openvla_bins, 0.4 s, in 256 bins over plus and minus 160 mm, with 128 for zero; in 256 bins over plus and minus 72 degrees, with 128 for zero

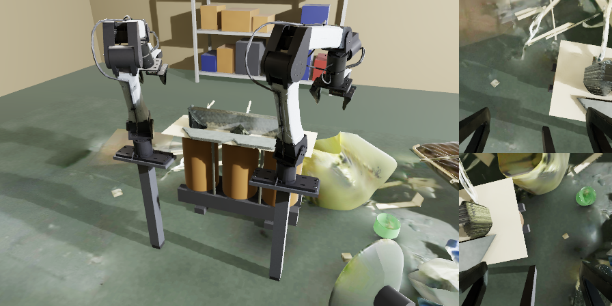R 347 -171 1066, 14 65 74, 86 29 -42, 88. L -310 -294 1268, 7 54 84, 99 8 -13, 92. Camera 986, 0 -87 -49

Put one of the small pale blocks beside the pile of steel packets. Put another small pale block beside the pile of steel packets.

154 204 145 123 141 141 203 91 191 171 128 116 121 237
